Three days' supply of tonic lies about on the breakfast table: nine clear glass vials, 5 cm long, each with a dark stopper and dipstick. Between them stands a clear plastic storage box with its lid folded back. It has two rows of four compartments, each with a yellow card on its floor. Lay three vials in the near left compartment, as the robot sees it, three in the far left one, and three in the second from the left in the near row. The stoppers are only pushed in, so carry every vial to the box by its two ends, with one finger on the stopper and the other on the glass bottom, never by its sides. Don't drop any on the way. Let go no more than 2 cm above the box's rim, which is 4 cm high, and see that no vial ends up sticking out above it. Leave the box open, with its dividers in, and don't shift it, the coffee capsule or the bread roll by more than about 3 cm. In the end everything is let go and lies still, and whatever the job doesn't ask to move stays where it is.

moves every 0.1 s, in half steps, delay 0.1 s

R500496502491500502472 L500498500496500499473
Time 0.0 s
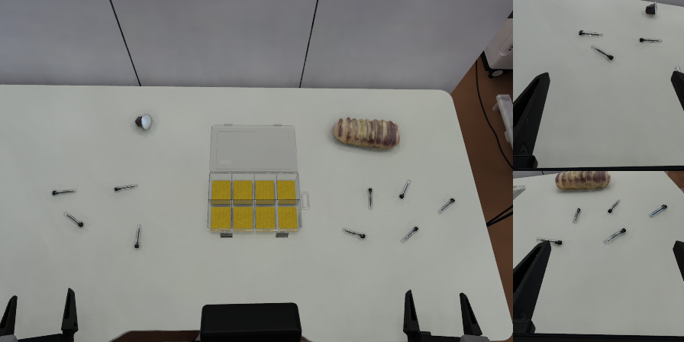C565 R589687276506506600599509494097 L417689278490509599599489511097

R499488504485500505472 L500494500494500501473
R498480516466502512485 L501488504485500501484
R498476526451504517500 L501482506481502502500
R491480547434502519500 L500478510475500502500
R482488566421500522500 L503476513471502501500
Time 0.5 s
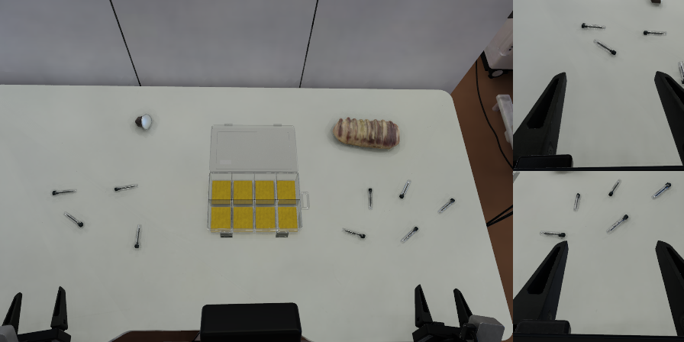C565 R588683279504534594598518489070 L417686279491522597599491511071

R472504582413500520500 L500476518469500501500
R447516594409488519500 L501476523469504501500
R426536604404486516500 L504480526469506499500
R416554609400488513500 L514482528471510499500
R408578610396490506500 L513486530471508501500
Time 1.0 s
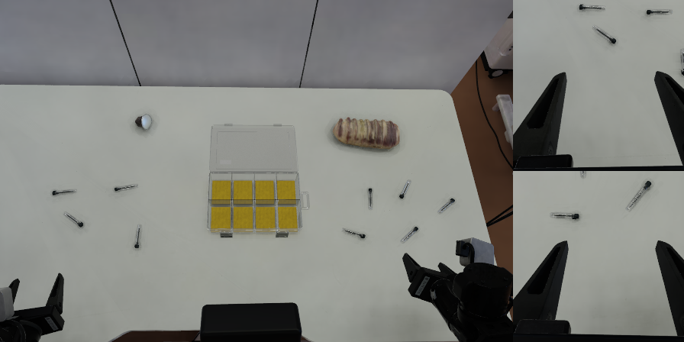C565 R582683293496575566595524478070 L417682285493547588599495511071

R402600608395492501500 L513486532471508499500
R409614597398498496500 L515490530475510500500
R415624589405502492500 L506492528479506501500
R432622570418504489500 L509496521484506500500
R448614555431504488500 L506496516488502499500
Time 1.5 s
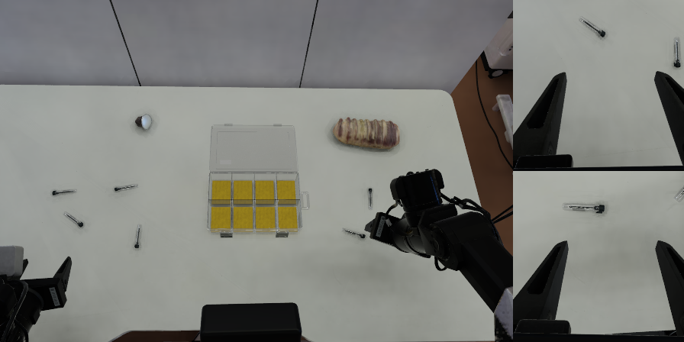C565 R570695307495598521594512468070 L420680292497564577600498506071

R464588537451502488500 L508498508494504501500
R481558520473500492500 L505498505496502499500
R492526506488500497500
R495506505
R495500503
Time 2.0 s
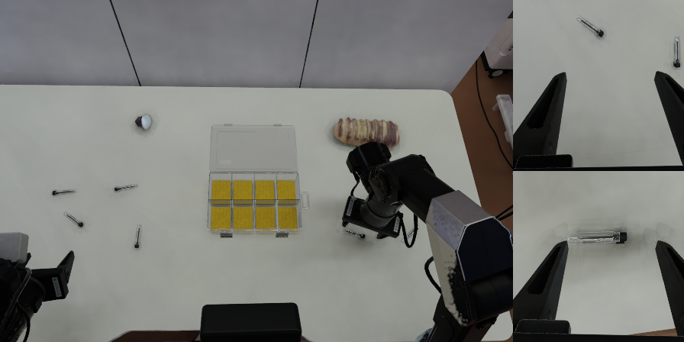C565 R566707311501600498593499464070 L421680293498566575600499504071

R495498503
R495498503
R495498503
R497498503
R497498503
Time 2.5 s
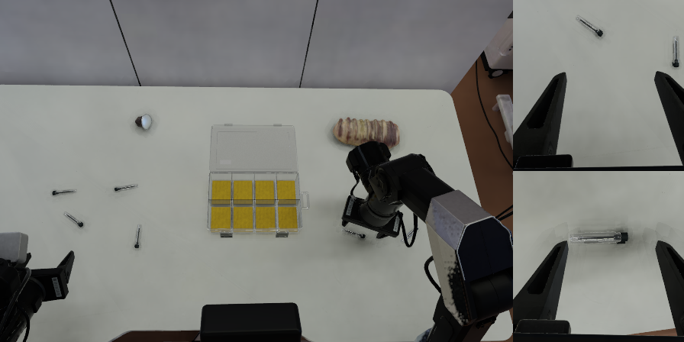C565 R566707312500600499593499464070 L421680293498566575600498504071

hold
hold
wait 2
R495514497502498500500
R489528493500496500500
R489530487
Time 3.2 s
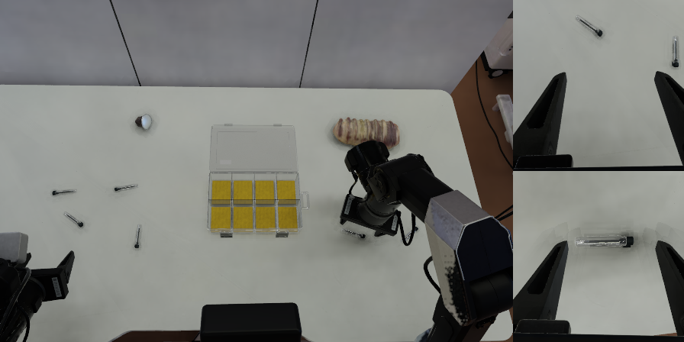C565 R564709312500600500594500466070 L421680293498566575600498504071

R488528489498496500500
R492522492500496500495
R498516493499498498495
R501508496499500498486
R500506498498500500488
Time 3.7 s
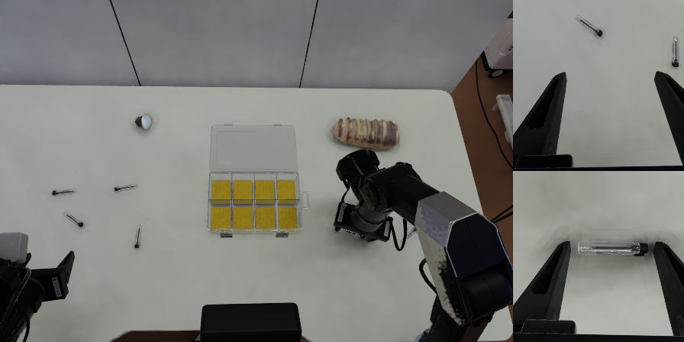C565 R562712311500600500595500468061 L421680293498566575600498504071

R501506496498500500479
R503506497498500500485
R503506497498500500491
R503506497498502500491
R503506497498502500491
R500492498
R497476497
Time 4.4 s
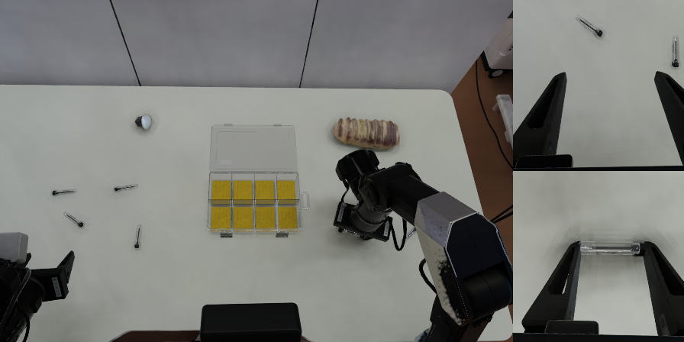C565 R562712311500600500594500467049 L421680293498566575600498504071

R479452501500486502490 L499502504497506505500
R460434513505470505490 L500504508491510510500
R440434517506452510490 L497512520481516520500
R428444516505438512490 L501518529473526528500
R424460515505432512490 L510524535467538533500
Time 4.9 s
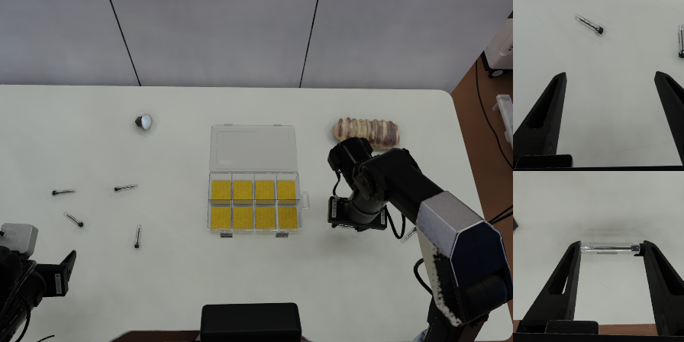C565 R553700312496600499600504498049 L421682296498574567599511491071

R425472513505430512490 L520528538463548534500
R427480513507432512490 L532532537464554528500
R429484514507432512490 L541534535467556525500
R429486512510432511490 L549534526470560524500
R429490512512432511490 L554536523470562522500
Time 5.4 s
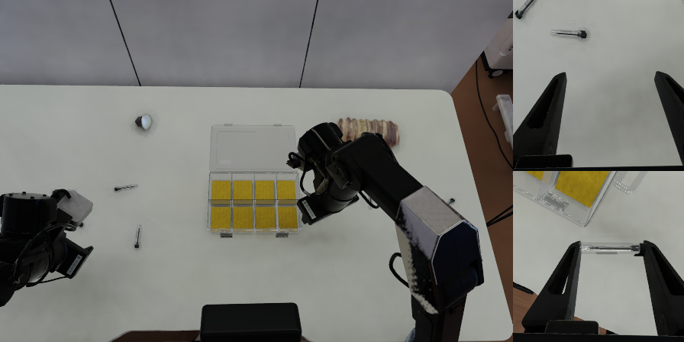C565 R537695316485599500581512557049 L429689304503590543576526441071

R427496511512432511490 L559538520471562518500
R427498511512434511490 L560540516472562516500
R427504511514434512490 L559542512472562516500
R427508511516434512490 L555546511472562516500
R432512510514442510490 L545544509474556514500
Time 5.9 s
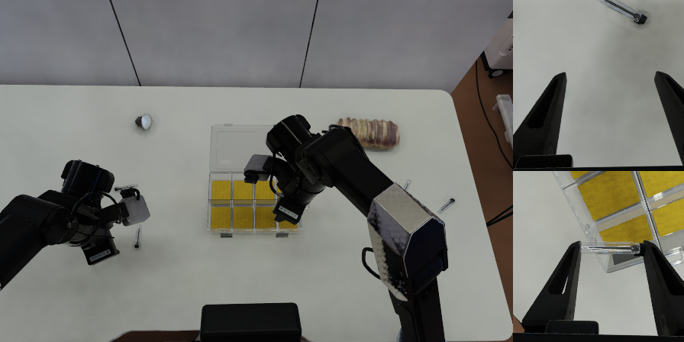C565 R520694319475597500531508595049 L442699307505598517528515405071

R438514510515450508490 L535542508476548513500
R449520506511462505490 L525536508481536510500
R458522504507474504490 L517530506484526506500
R472516504503486503490 L507520504488516505500
R483512502 L503512503495510503500
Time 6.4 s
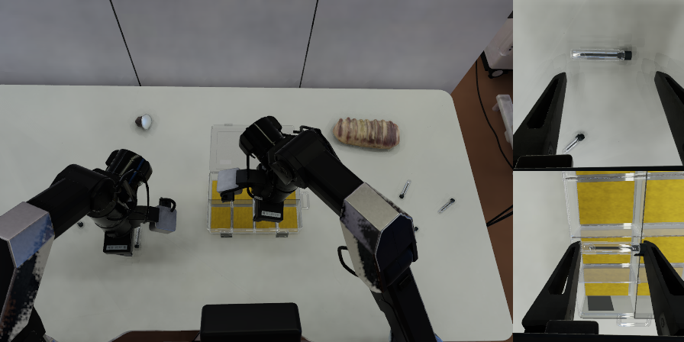C565 R509698321471596499502501600049 L448707309500600500499500400071

R493504502 L501506502498506501500
R496498501
R498494500
R498494500
R498494500
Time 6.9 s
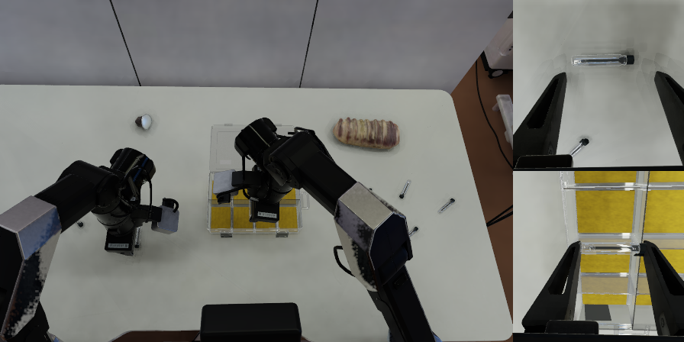C565 R508699321471596499502501600049 L448707309500600500497500400071

R500496500
R500496500
R500496500
R500496500
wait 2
R498502500 L501510502500498500500
R497506497 L503520505
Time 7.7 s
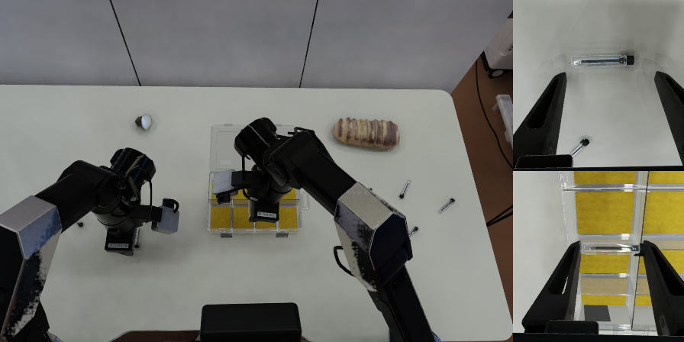C565 R508699321470596499501501600049 L448708309500600500496500400071

R497508495 L504526507500496500500
R498508493 L503524505
R499504496 L501518502500496500494
R499502498 L498514500500498500494
R500502498500502500521 L499508498500498500486
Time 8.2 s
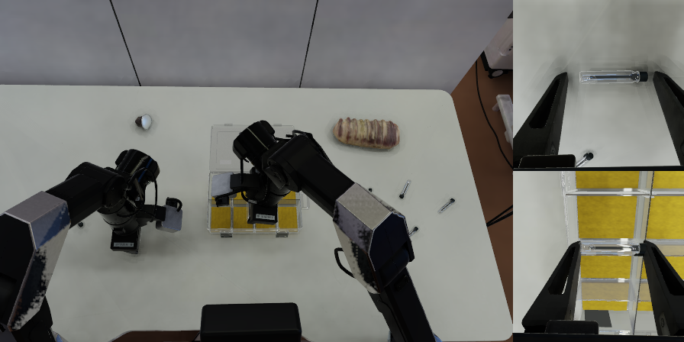C565 R507700321470595500501501600049 L449712311500600500498500400066

R500502498500502500521 L499504498500498500488
R500500498500500500514 L499502498500500500479
L499502498500500500484
L498502500500498500491
L498502500500498500491
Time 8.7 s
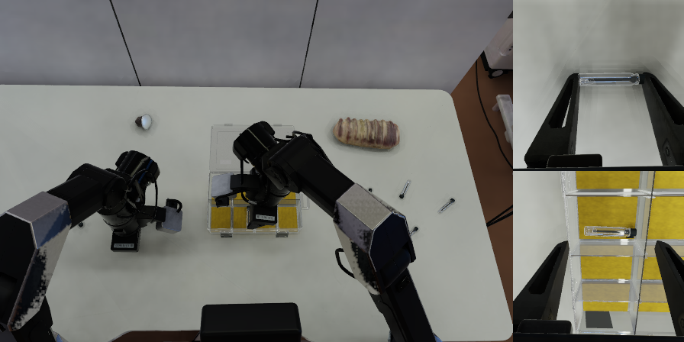C565 R507701321470595500501500600069 L449712311500600500498500400050

L498502500500500500491
R508488502 L500488500
R516474502 L502476500
R551464512501502496500 L520448513499500496490
R582460520500506492500 L538428523502500490490
R621468527499512485500 L566426543505500481490
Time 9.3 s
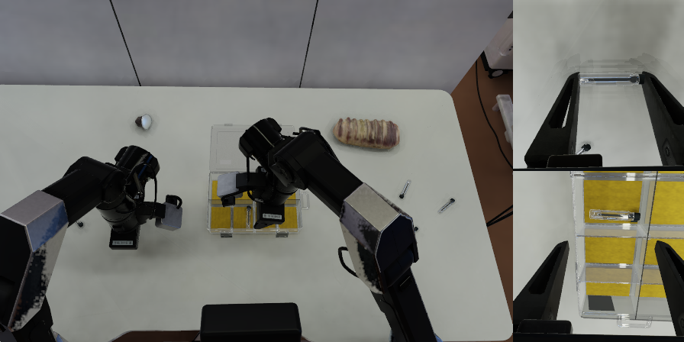C565 R515696320473596497500503600069 L452704312502600499499499400050

R642476532500512482500 L584434551503500472490
R657490532498514481500 L597452560502500467490
R657500532498516481500 L600464563502500466490
R660514528499518479500 L602478562502500466490
R656524525501518480500 L602486562502500466490
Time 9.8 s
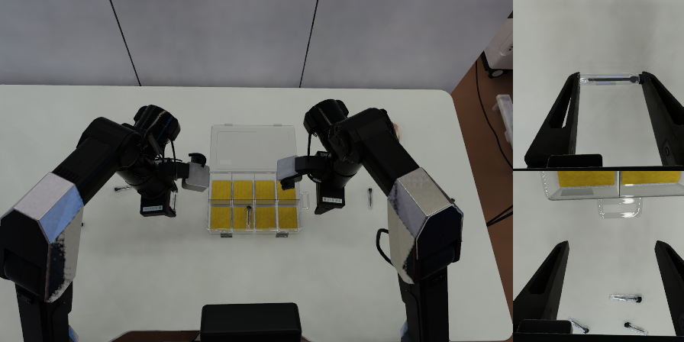C565 R548695327490599499507502600069 L475693325531595500499500400049

R637534522500514484500 L592500555501500469490
R617540518499512487500 L579508548500500475490
R584546512499510494500 L559516537500500482490
R560548506499508496500 L547520528503502488490
R534534502 L525518514
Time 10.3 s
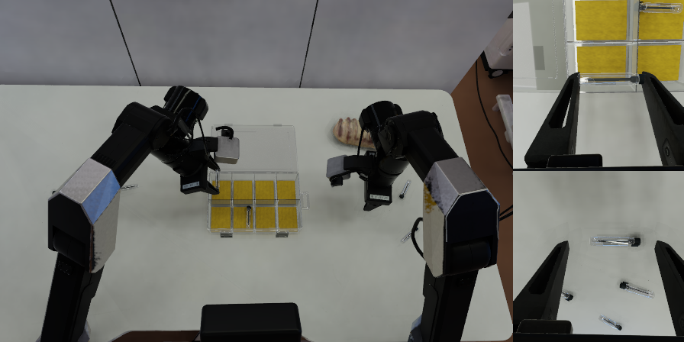C565 R572705331499600500514501599069 L492696335548588499499499400049

R518520500 L515508508
R508508500 L505502503
R506504499
R504502501
R504502501
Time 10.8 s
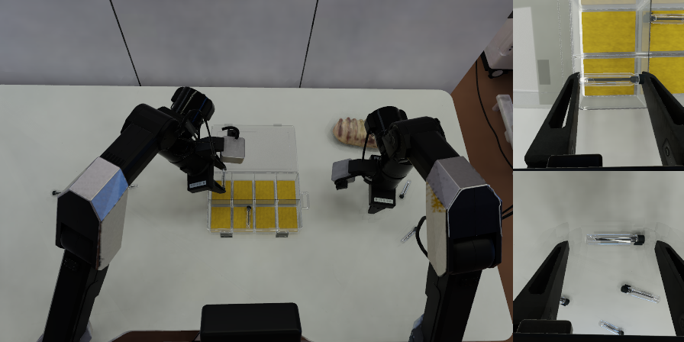C565 R574707331500600499514501599069 L494697336549587499499500400049

R504502501
R504502501
R504500501
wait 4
R504512501 L502508499
R506524501 L503514497500498500490
R506526499 L500518492
R506524499 L498514489
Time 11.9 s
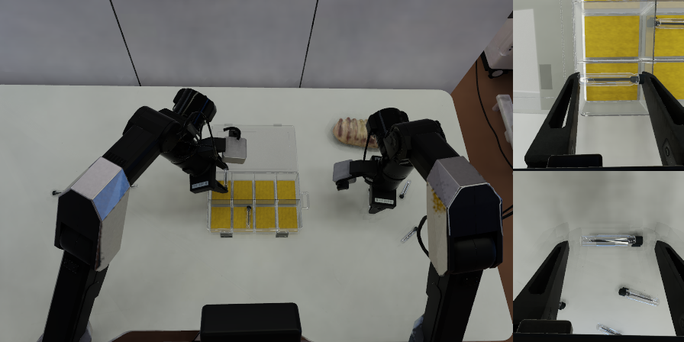C565 R575710331500600500514500599069 L495699336550587500500500400049

R504520499498500500496 L498508493
R502516499 L499506496
R500510498498500500486 L499504498498498500521
R500506498498500500488 L499502498498498500521
R500504500498500500480 L497502497500500500515
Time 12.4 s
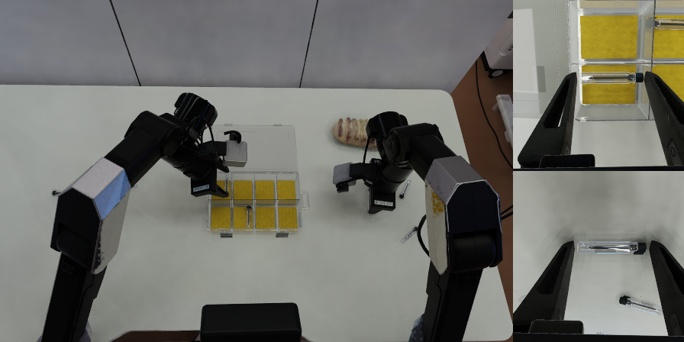C565 R575712331500600500514500599055 L495700335550587500500500400067

R500504500500500500485
R500504500500500500491 L497500497
R500504500500500502491
R500504500500500502491
R498492500 L492488500500498500500
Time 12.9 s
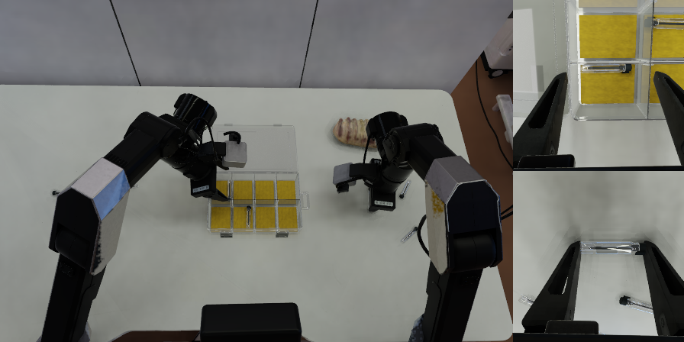C565 R575712331500600500514500599049 L495700335550587500500500400069

R496478499 L487474501500496500500
R476454496 L466464504493478504500
R455436498501498504490 L446460510486460509500
R421432493503494511490 L429468512480446514500
R399438490505492515490 L425478513475436517500
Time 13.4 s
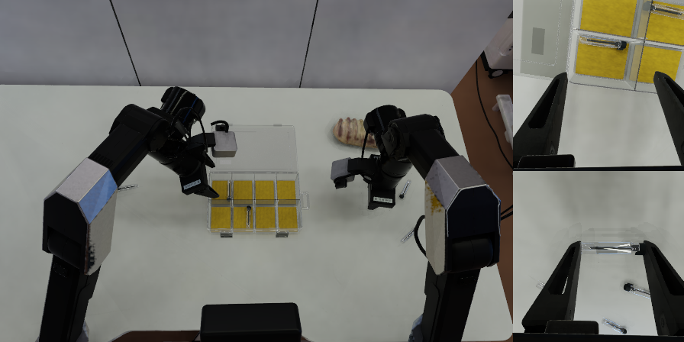C565 R569703330498600498516502599049 L486694335544590502526490404069

R384448485504490517490 L423488510475432517500
R379456483504488517490 L425492511477432517500
R377468481502488517490 L424500508477432519500
R373476480502488519490 L425502511481432518500
R374486478502488519490 L426510509483432519500
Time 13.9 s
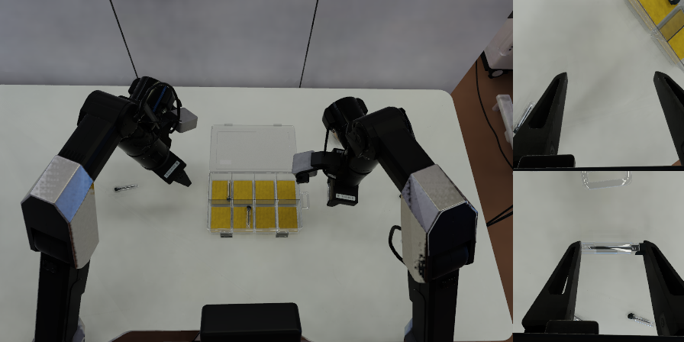C565 R542694327482598500511502599049 L467692337526596505579481442069

R374490476502488519490 L424514507483430521500
R374496476502488519490 L423520504485430521500
R372500477504488519490 L424526507489430520500
R386508479503488515490 L431534504489440518500
R398512478501490513490 L437538503492450515500
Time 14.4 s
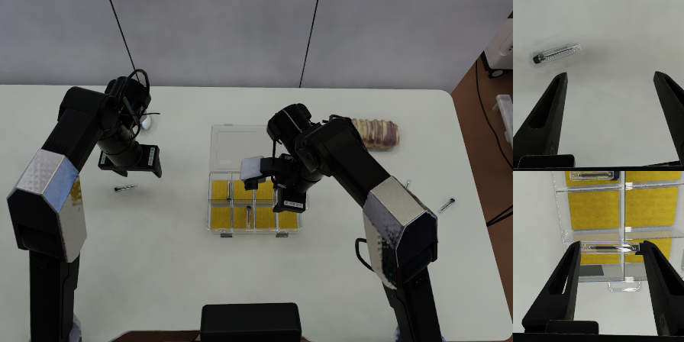C565 R515693323468595500504501600049 L449698338506600503600494502069

R422516481500492508490 L454542503495466511500
R440520486501494506490 L463544501494478507500
R464516489 L480532499495490503500
R480510491 L488522499
R492504492 L496510501
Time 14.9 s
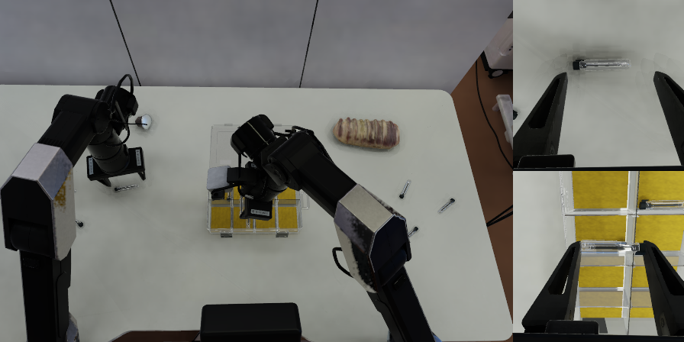C565 R503697322464593501502500600049 L441706339501600500598499520069

R495498495 L498504501
R497498495
R497496495
R497496495
R497496495
R497496495
R499496498
hold
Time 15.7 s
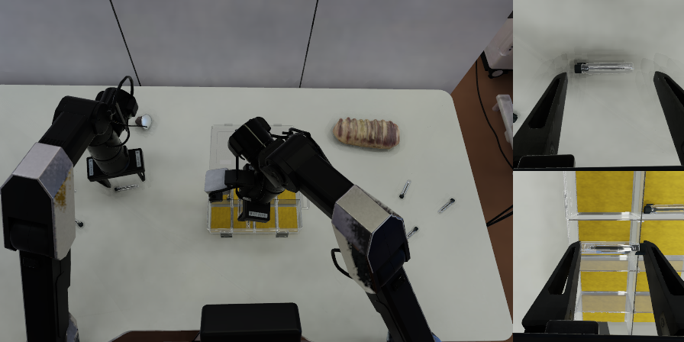C565 R502697321463593500501500600049 L441706339501600500598499520069

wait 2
R499506498 L499512496
R495512497 L498524493
R493512494 L495526486
R493510494 L495522486498498501500
R497506495 L496514491500498502495
R500504498 L499512494500500500495
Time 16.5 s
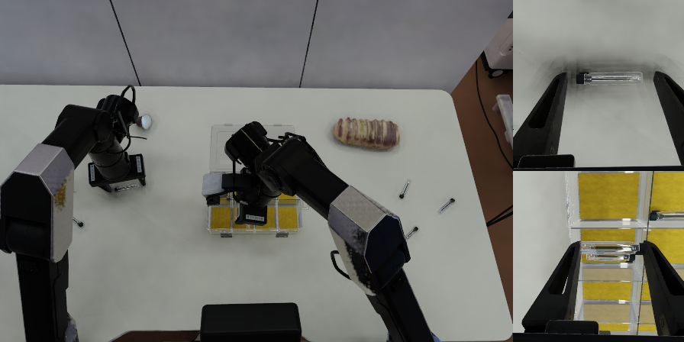C565 R501700320463593499501501600049 L440712338500600500598500521068

R500498500500502500521 L501506496500500500486
R500498500500502500521 L501502496498500500488
R500498500502500500514 L501500496498500500479
L500500498500500500485
L500500498500500500491
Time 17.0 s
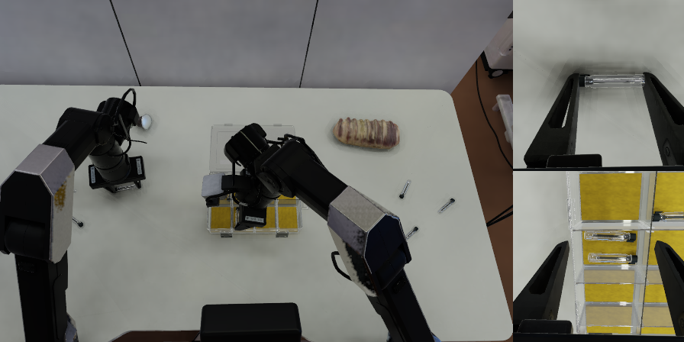C565 R501700320463593500502501600069 L440712338500600500598500521050

L500500498500500500491
L500500498500500500491
R508488500 L502486499
R517476498 L504470499
R552466496497510495500 L522446501505516495490
R581460497494518492500 L541432502508532492490
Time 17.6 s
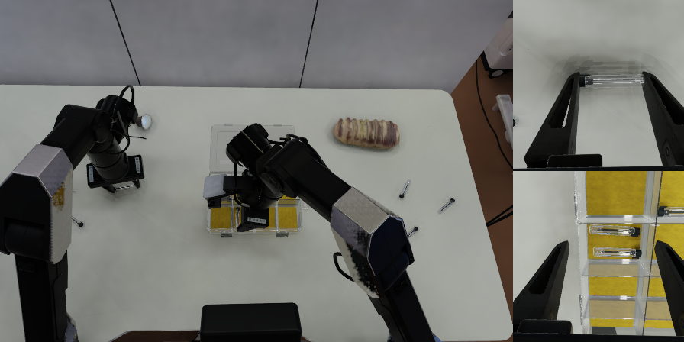C565 R504698318464593499502502600069 L441708337501600500598500518050

R617464493492530490500 L559434502510554486490
R638472492491536486500 L567446502511568482490
R649476488492540484500 L570460500512570484490
R646478490494542484500 L568472498512570484490
R647488488494542484500 L568480498514572485490
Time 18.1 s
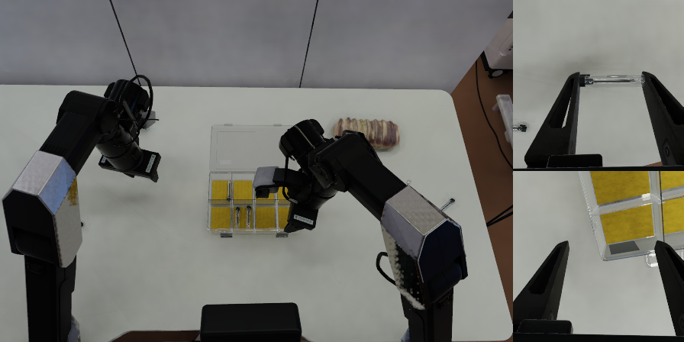C565 R533694315477597498530509595069 L457695337516599504591487460049

R647494488494544484500 L566484497516572485490
R649502486495544485500 L568488498516570485490
R647506486495544485500 L568490498518570486490
R647514486497544485500 L569496496520570484490
R645522487500544484500 L569500496522570485490
